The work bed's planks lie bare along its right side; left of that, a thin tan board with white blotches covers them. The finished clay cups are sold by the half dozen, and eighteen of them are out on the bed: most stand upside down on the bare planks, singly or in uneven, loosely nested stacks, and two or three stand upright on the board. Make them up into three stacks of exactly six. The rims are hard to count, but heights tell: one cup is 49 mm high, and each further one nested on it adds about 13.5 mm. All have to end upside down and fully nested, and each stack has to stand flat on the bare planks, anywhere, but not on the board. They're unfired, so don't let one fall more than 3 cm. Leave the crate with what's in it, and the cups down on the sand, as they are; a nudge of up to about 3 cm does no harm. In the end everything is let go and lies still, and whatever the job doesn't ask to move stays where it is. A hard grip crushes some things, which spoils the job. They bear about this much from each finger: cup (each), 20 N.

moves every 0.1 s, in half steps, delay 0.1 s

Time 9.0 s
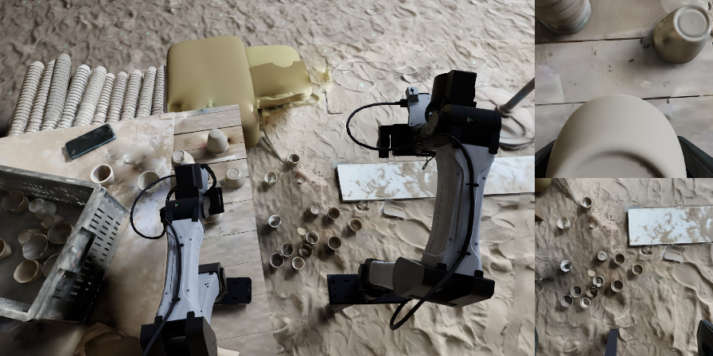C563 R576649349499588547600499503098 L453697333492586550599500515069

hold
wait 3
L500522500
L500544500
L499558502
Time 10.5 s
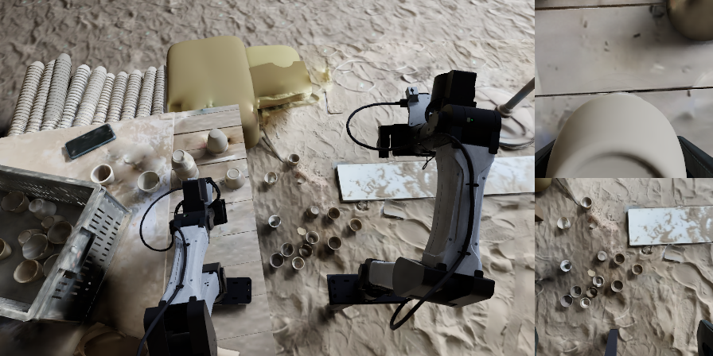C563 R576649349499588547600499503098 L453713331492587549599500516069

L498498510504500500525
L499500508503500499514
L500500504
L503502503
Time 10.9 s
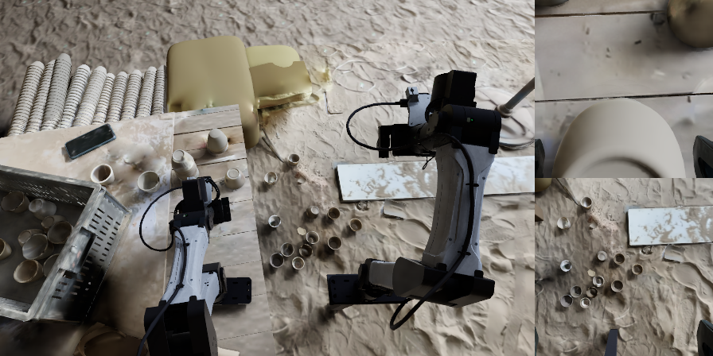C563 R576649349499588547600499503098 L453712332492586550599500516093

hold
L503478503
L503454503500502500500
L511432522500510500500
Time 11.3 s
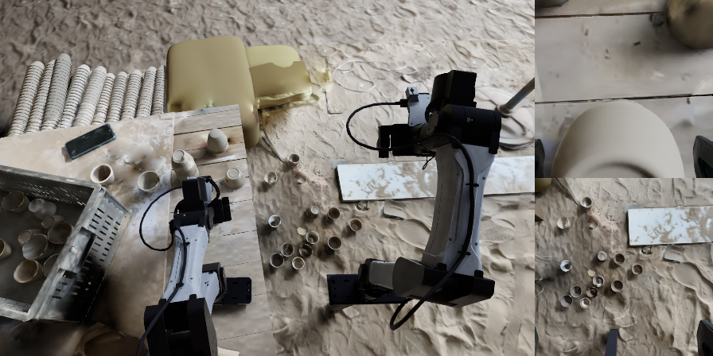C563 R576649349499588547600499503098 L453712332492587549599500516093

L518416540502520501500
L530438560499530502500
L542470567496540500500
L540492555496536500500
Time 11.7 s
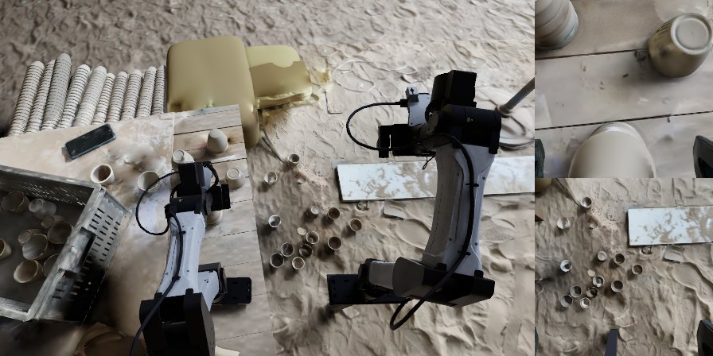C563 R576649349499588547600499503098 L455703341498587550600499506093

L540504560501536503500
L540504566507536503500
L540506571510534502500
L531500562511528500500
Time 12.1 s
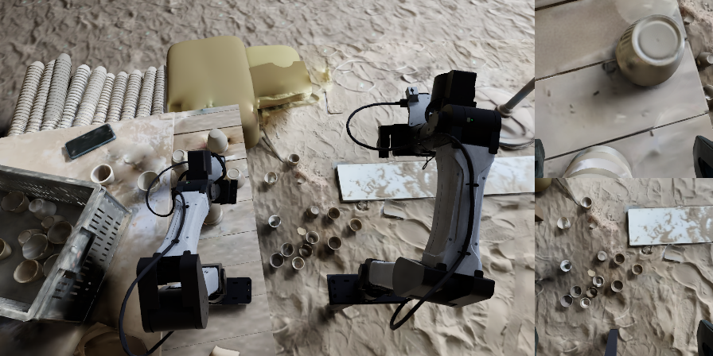C563 R576649349499588547600499503098 L461708347506589545599499490093

L527494556513524501500
L523492549513520501500
L523494544511518500500
L522496537511516500500
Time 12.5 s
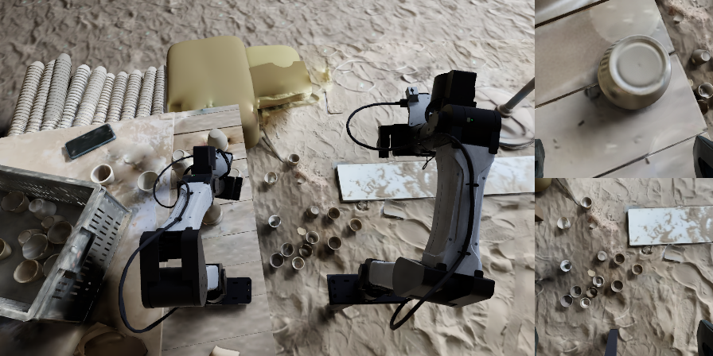C563 R576649349499588547600499503098 L464711352510588546598499481093

L519494534509514499500
L518492531508512501500
L516496528506512500500
L516496528506512500500
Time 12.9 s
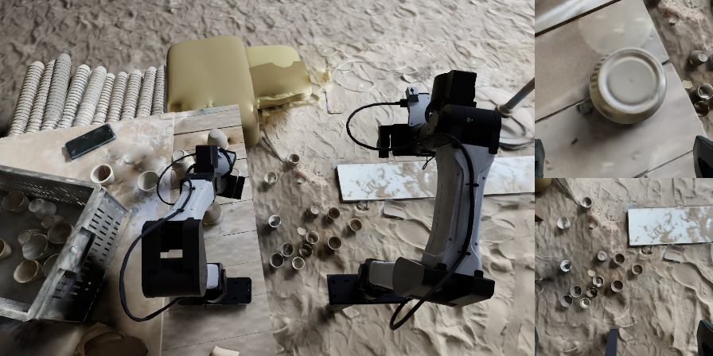C563 R576649349499588547600499503098 L465713355512588546597499477093

L515494526506510500500
L514488523506508500500
L513484521506508500500
L509484519506506500500
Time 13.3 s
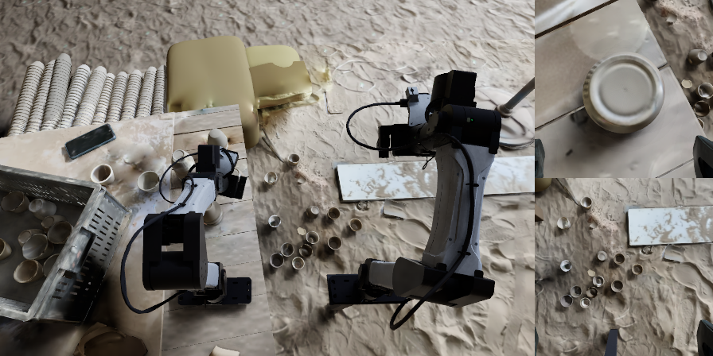C563 R576649349499588547600499503098 L466715356513588547597499475093

L508484516506506500500
L508484516504506500500
L509486515504504500500
L507488514
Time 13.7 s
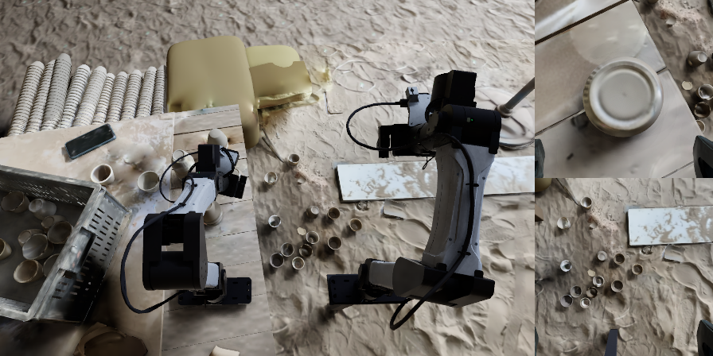C563 R576649349499588547600499503098 L466713357513587548596500473093

L506494507
hold
hold
hold
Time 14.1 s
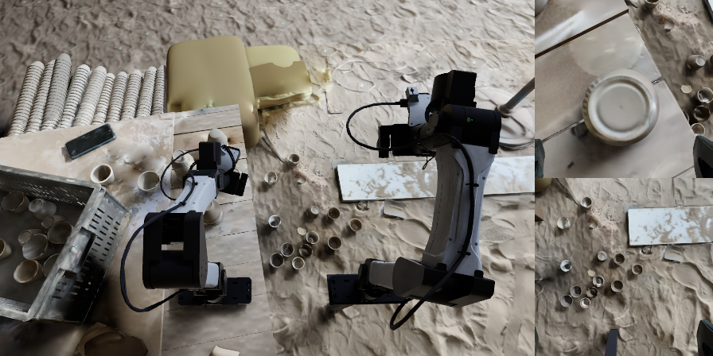C563 R576649349499588547600499503098 L467713358514586549596500473093

hold
L503516510500500500495
L508534518500502500495
L508546527500500500495
L509546532503500499495
L507536531504498500495
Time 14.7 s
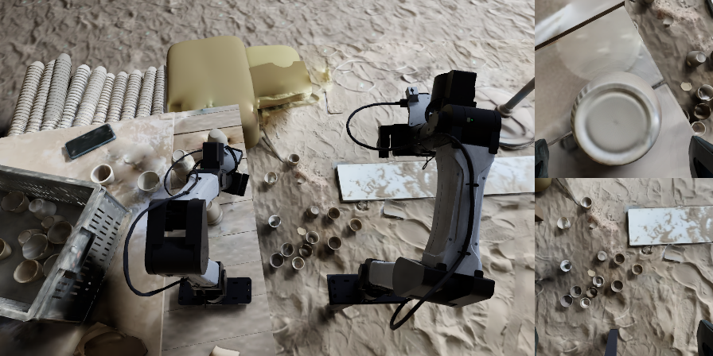C563 R576649349499588547600499503098 L469720361515588546596499471085

L505528530506498500495
L503518525506498500495
L500512522506496500495
L498504516506496500500
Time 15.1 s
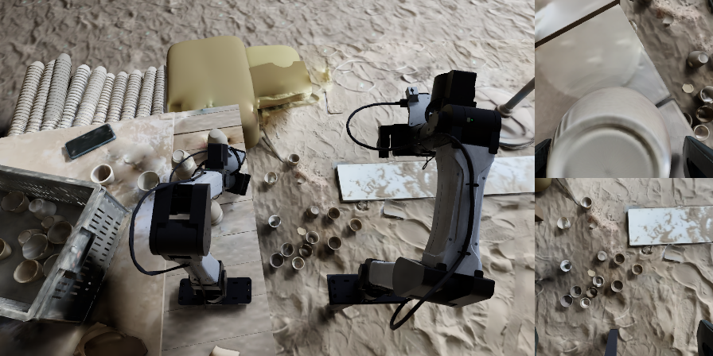C563 R576649349499588547600499503098 L470724363515587546595499470078

L497500512504496500500
L497498507504494500495
L496500505502494501495
L497502503500496500495
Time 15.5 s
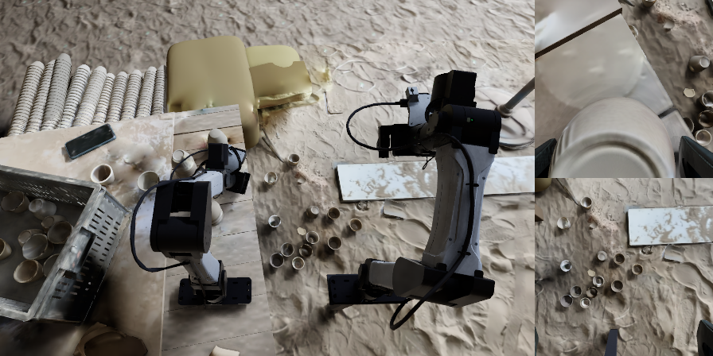C563 R576649349499588547600499503098 L470724365516586548595500470073

L496502500500496500495
L496502500500496500495
L496500500500496500495
L496502500499498502495
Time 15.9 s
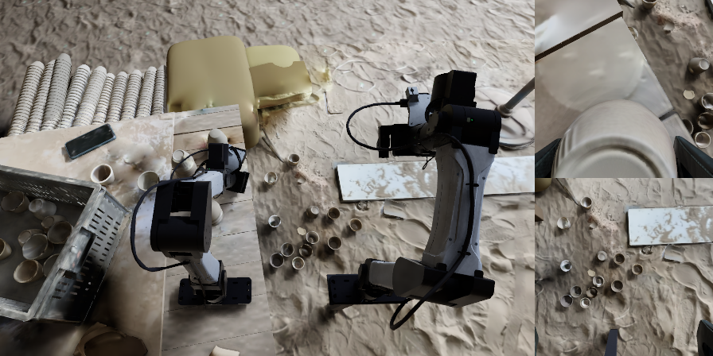C563 R576649349499588547600499503098 L470724365515586548596499471066

L496502498
L496502498
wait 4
L497478501500498500500
L498454506
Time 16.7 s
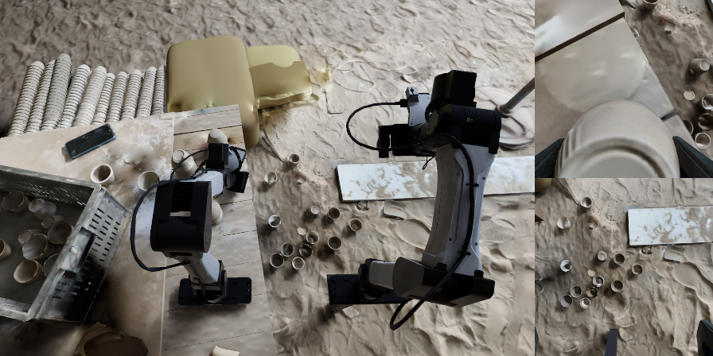C563 R576649349499588547600499503098 L470724365515586548596499471065

L490420524500494500500
L485388541503490499500
L478372560504484500500
L468378562501478498500
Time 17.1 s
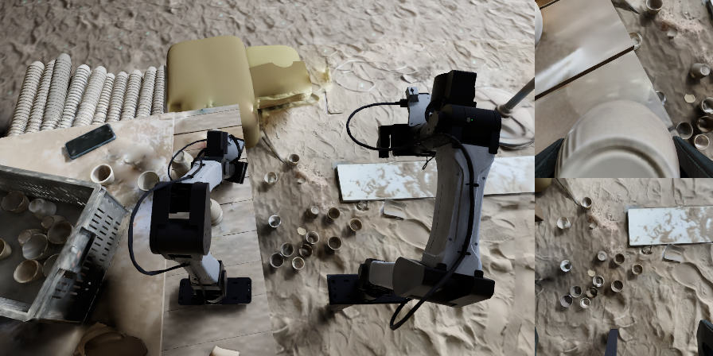C563 R576649349499588547600499503098 L469711373513586550597501474065

L457402562494472498500
L451428562490468498500
L449470557486468497500
L451496545486470497500
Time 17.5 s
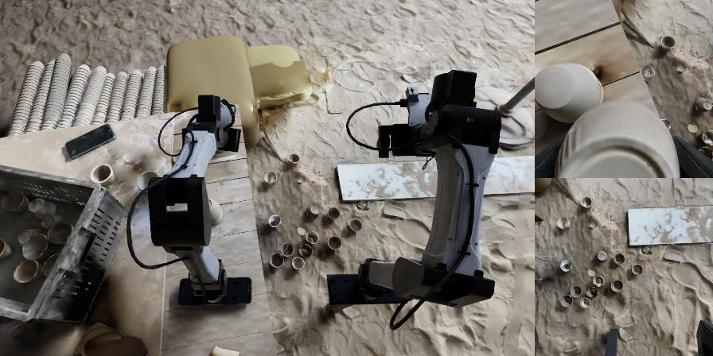C563 R576649349499588547600499503098 L463695388506584554599501487065

L456504534488474497500
L463502526493478497500
L470498525496482498500
L474498522501484498500
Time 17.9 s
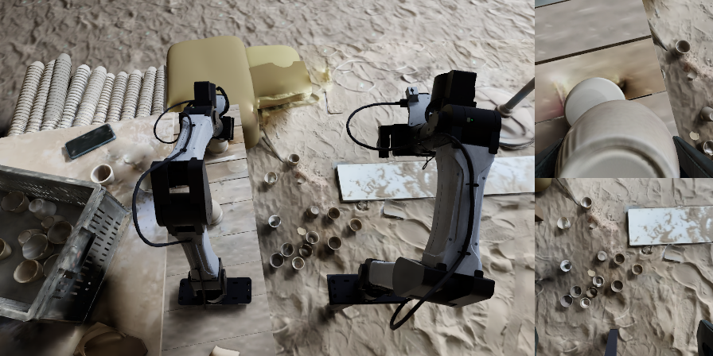C563 R576649349499588547600499503098 L457697394501587550600500498065

L476502521501486498500
L478504517501488498500
L479500519503490499500
L479496519503490499500
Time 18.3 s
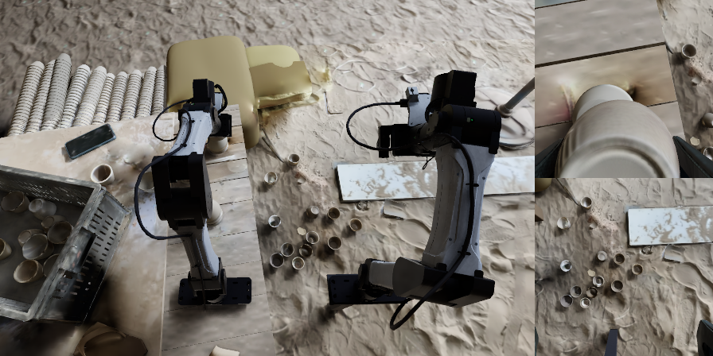C563 R576649349499588547600499503098 L455699396499587549600499502065

L481494520504490500500
L481494520504490500500
L483496515504492500500
L486494514504494500500
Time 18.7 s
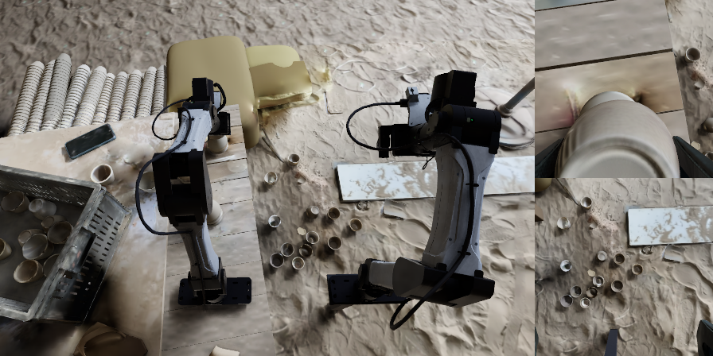C563 R576649349499588547600499503098 L454700398498587549600499505065

L487490510504496500500
L489488511504496500500
L489488511504496500500
L490488509
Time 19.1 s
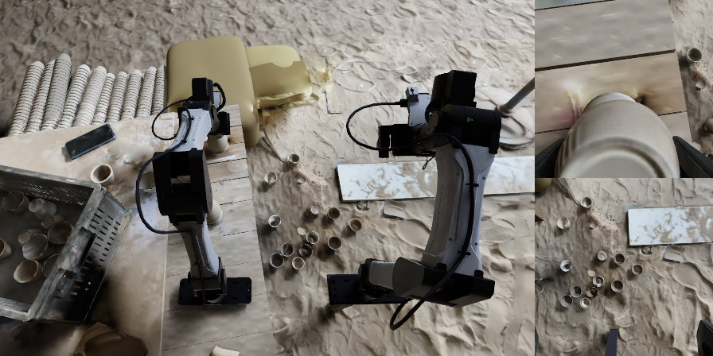C563 R576649349499588547600499503098 L453699399498587549600499506065

L491492507
L494496504
hold
hold
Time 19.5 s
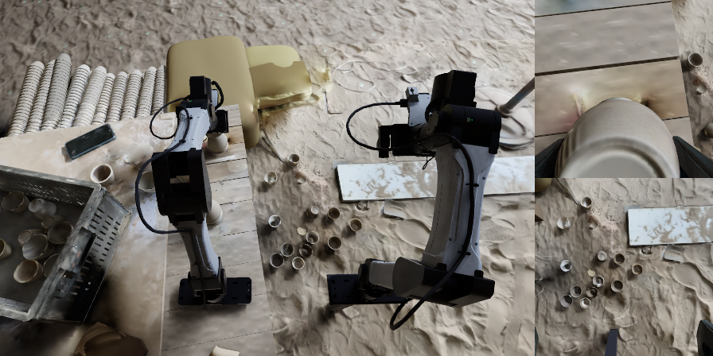C563 R576649349499588547600499503098 L452699399497587550600499508065

hold
L501520503
L499540502
L500562500
L500580494
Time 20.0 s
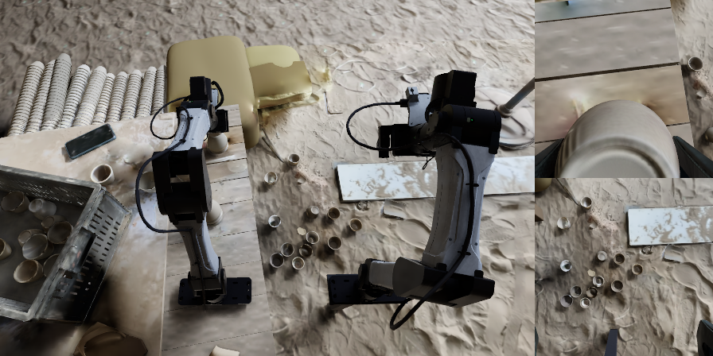C563 R576649349499588547600499503098 L452701401497586552600499508065

L501580492
L500566494
L502546496
L500534496
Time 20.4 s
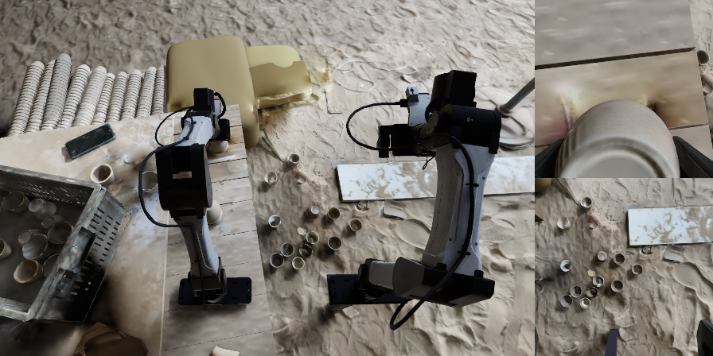C563 R576649349499588547600499503098 L452711400497587550600499508065

L500526494
L502522490
L502520490497500501529
L503520488497500501529
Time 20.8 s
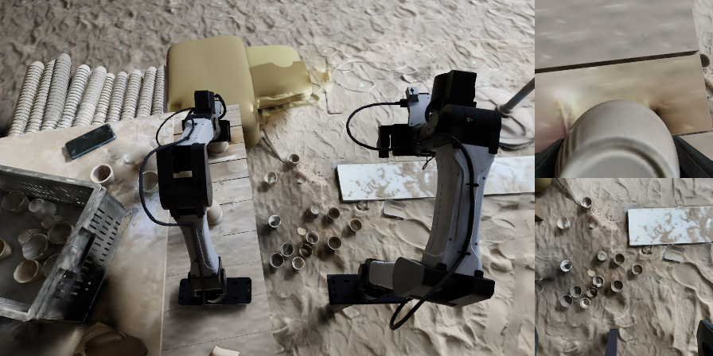C563 R576649349499588547600499503098 L452712401497585552600499508077

L502522486496500500516
L503524482494500500500
L503520482492500499500
L503512488
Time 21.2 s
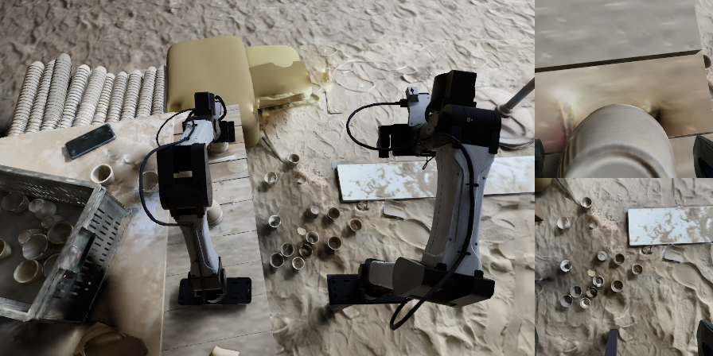C563 R576649349499588547600499503098 L452713400496586551600500508093

L501486492
L501464492
L492432484500498500500
L484398481506496500500
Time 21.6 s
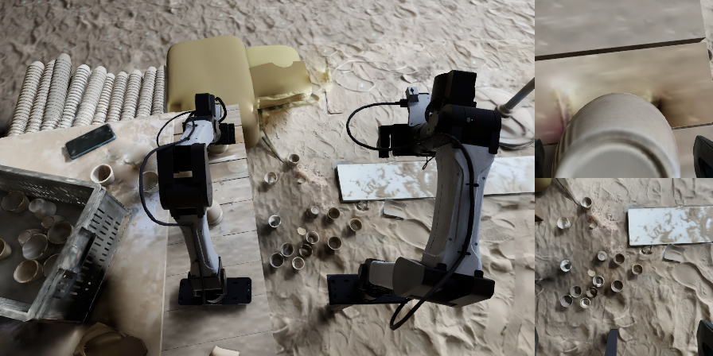C563 R576649349499588547600499503098 L452714398497588548600500508093

L465370464513492501500
L451352450518488503500
L443362429520484504500
L445388408516484502500
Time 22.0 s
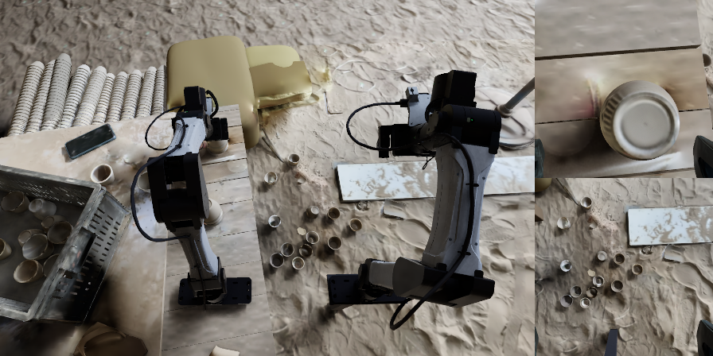C563 R576649349499588547600499503098 L445696392493584554599500514093

L452428400510484502500
L460448408508486501500
L468460420508488501500
L472472421510488502500
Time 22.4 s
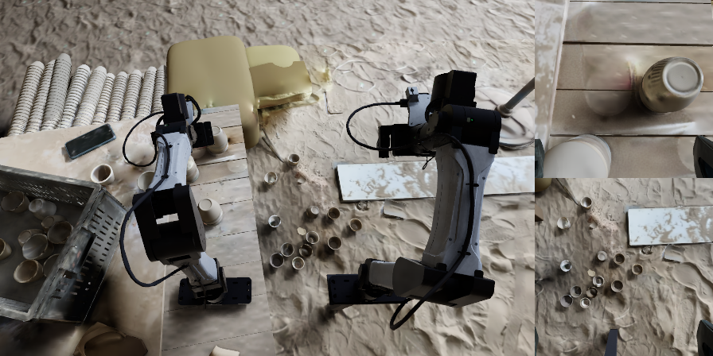C563 R576649349499588547600499503098 L438688377487582556597500523093

L472478421512488503500
L477482430514488503500
L480490453516492504500
L487498473516494504500
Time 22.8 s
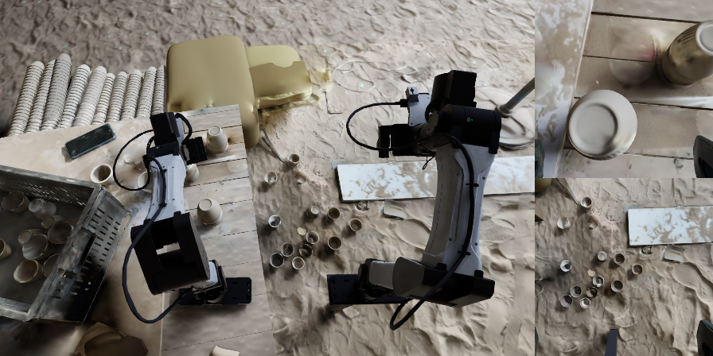C563 R576649349499588547600499503098 L434689364482581557595500530093

L488506482514496503500
L491500490514496503500
L492492499515498506500
L493486506515500506500
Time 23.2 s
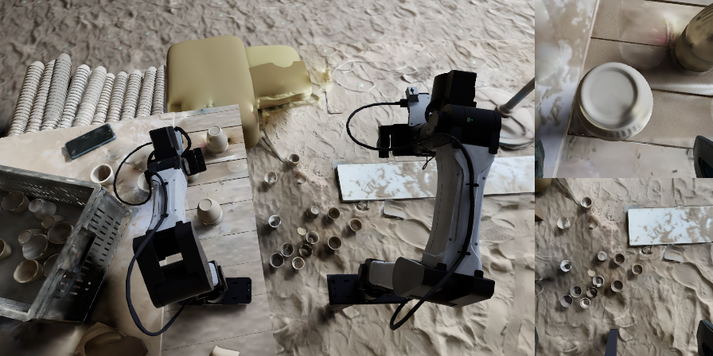C563 R576649349499588547600499503098 L433695360481580556595500532093

L494486508513500505500
L494488508511500505500
L493490506511500505500
L494494504509500504500
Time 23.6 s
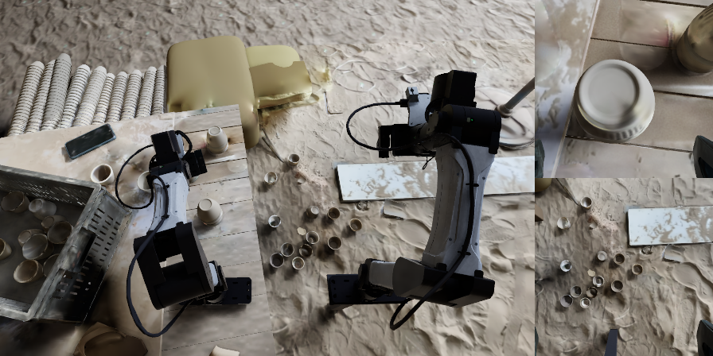C563 R576649349499588547600499503098 L433696361480579558595500532093

L494494504509500504500
L495486507509500504500
L495482507509500504500
L495480507507500503500
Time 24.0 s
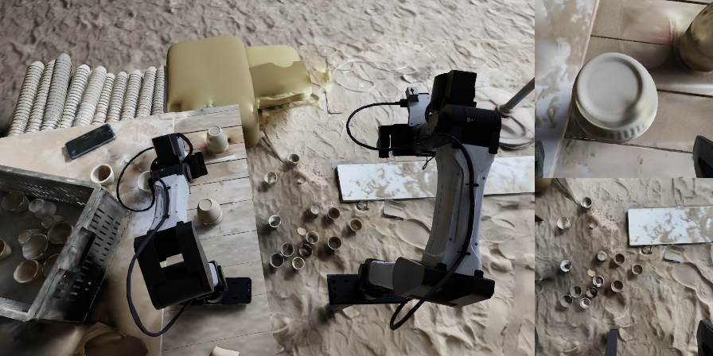C563 R576649349499588547600499503098 L433698360480578559595500532093

L496482505507500503500
L497482503507500503500
L497484503506500502500
L497486501
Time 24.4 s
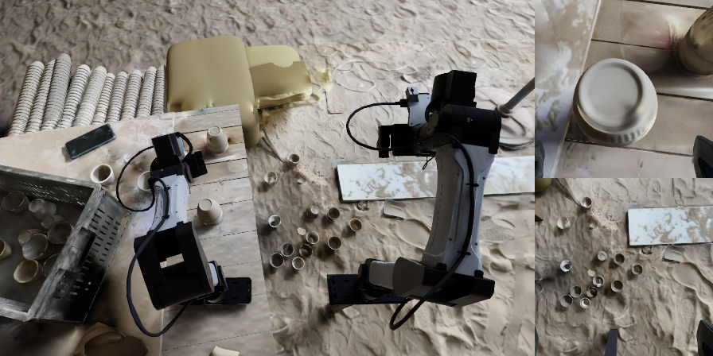C563 R576649349499588547600499503098 L432697361480577560595500533093

L499490502
L499494502
L499496502
L499496502
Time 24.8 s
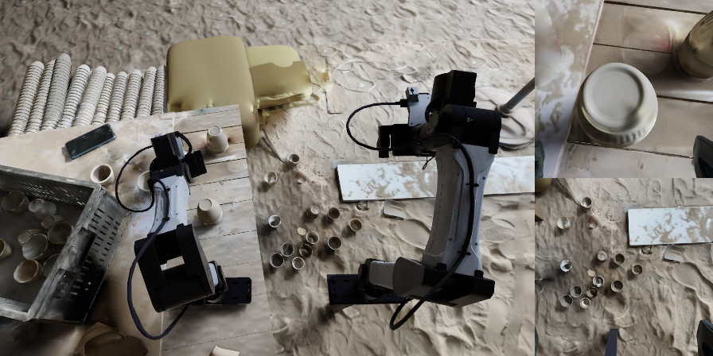C563 R576649349499588547600499503098 L432696361479577561594500533093

L499496502
L501496503
L501496503
L501496503
L501496503
L499496502
L501496503
hold
L499496502
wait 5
L495516511500500500495
L490532524500500500495
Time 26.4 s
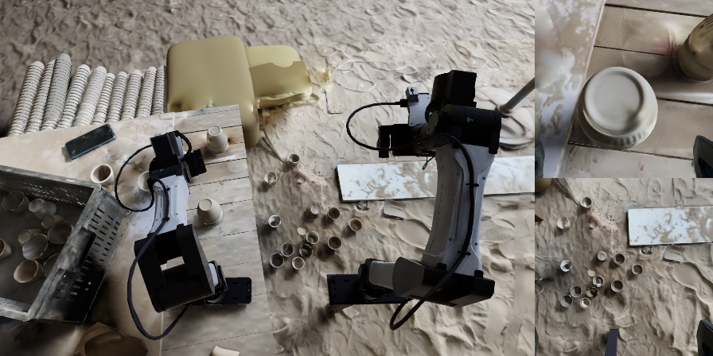C563 R576649349499588547600499503098 L432696361479576561594500533091

L486544533500500500495
L484552539500500500495
L485544537502500501495
L484536534504500502495
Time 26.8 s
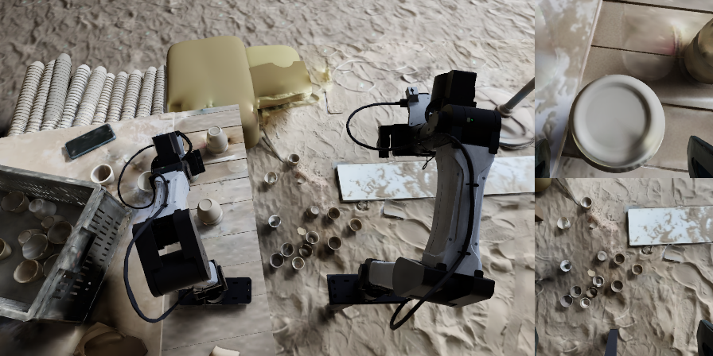C563 R576649349499588547600499503098 L430702366479577560594500533084

L486526529504500502495
L488522523504500502495
L491514516
L493510512
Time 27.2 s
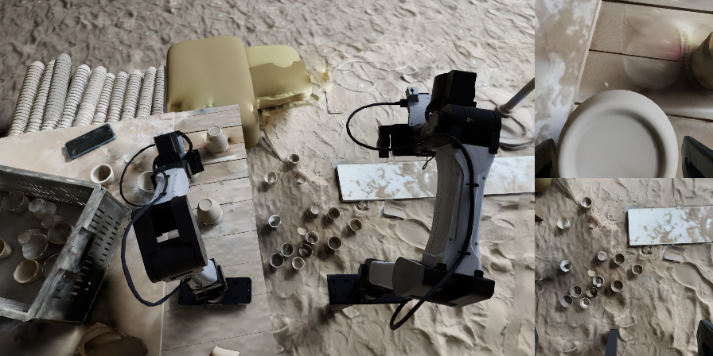C563 R576649349499588547600499503098 L429705368479577561594500533078

L494508508502500501495
L496512505500500500495
L496512505500500500495
L496512505500500500495
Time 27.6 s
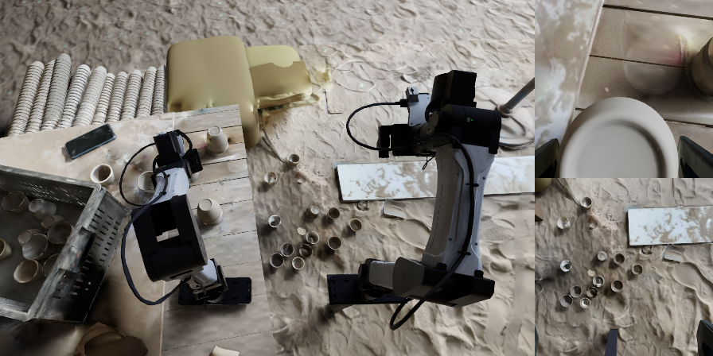C563 R576649349499588547600499503098 L429705369479576562594500533072

L497512503498500499495
L500508500498500499495
L499508497498500499495
L502508496498500499495
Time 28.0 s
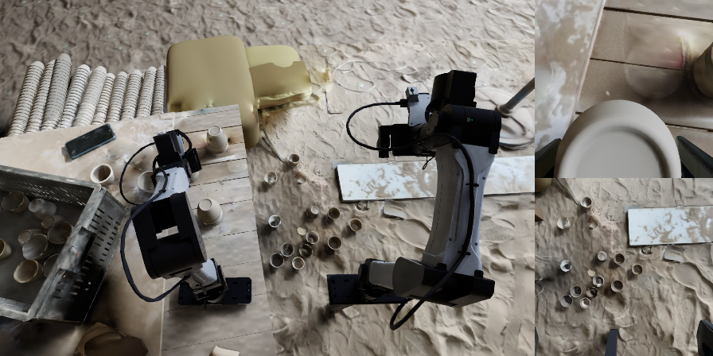C563 R576649349499588547600499503098 L428705370478575562594500533069

L502508496498500499508
L502508496
L502486494
L502464496
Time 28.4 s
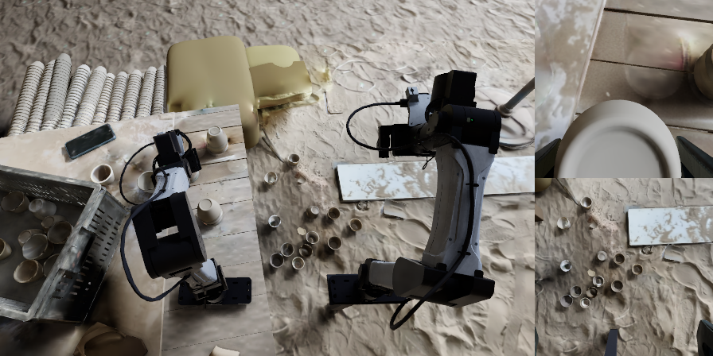C563 R576649349499588547600499503098 L428705370478575562594500533069

L502432494
L502404496
L505384493
L510378487
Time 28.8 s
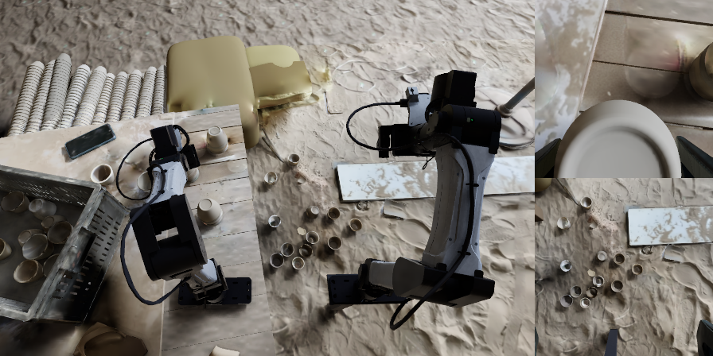C563 R576649349499588547600499503098 L428696370479577561594500533069

L527402461502504501500
L544426440498506499500
L542456446498506499500
L546476441498508499500
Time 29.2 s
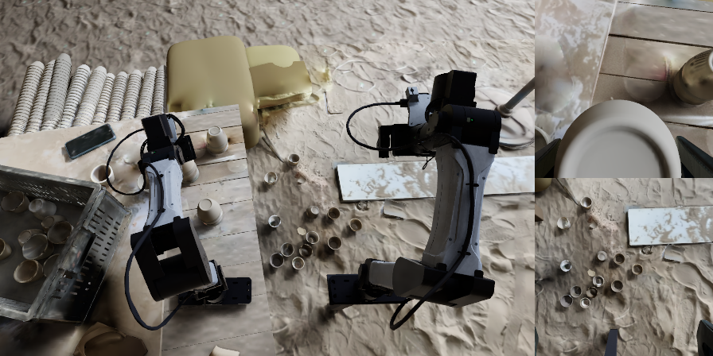C563 R576649349499588547600499503098 L430683365479575562595500533069

L555496434498510499500
L562508424496510498500
L563508420498512499500
L558508422500512500500
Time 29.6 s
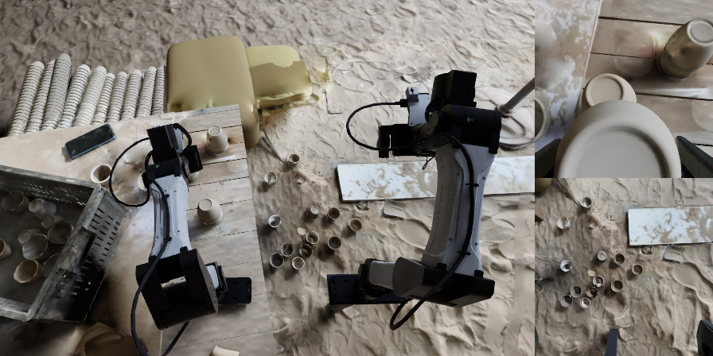C563 R576649349499588547600499503098 L438683355482576562596500528069

L556516421500512500500
L553524423500512500500
L549528429500510500500
L541528437498510499500
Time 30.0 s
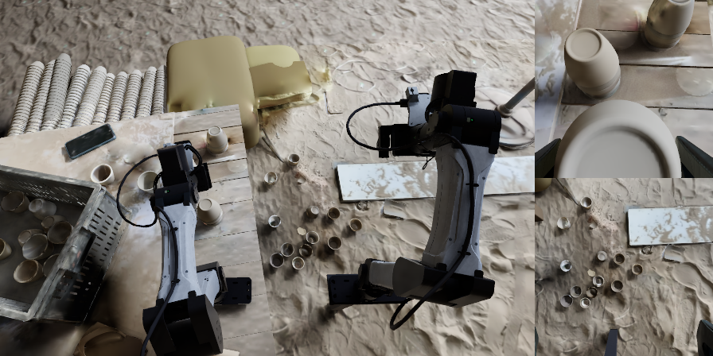C563 R576649349499588547600499503098 L445686344485576564597500523069

L535524447498508499500
L526522457500506500500
L523522464501506498500
L519520469
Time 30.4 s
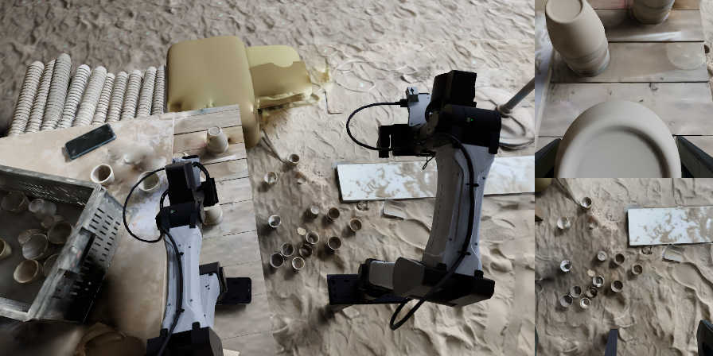C563 R576649349499588547600499503098 L449689337487576564598500520069

L516516476500504500500
L517514479
L517514481500504500500
L515514480
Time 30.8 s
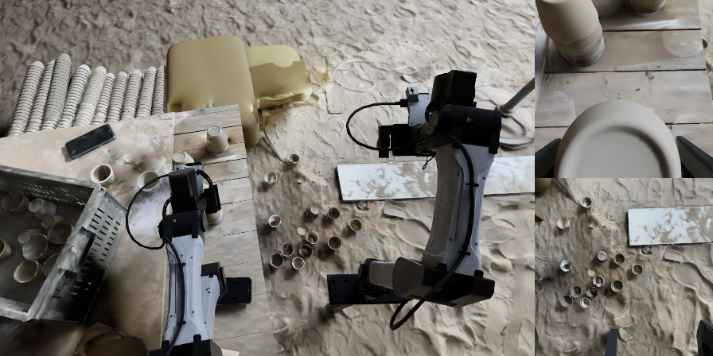C563 R576649349499588547600499503098 L451691334489576564598500517069

L510514480500502500500
L509510484
L507508488
L506504492
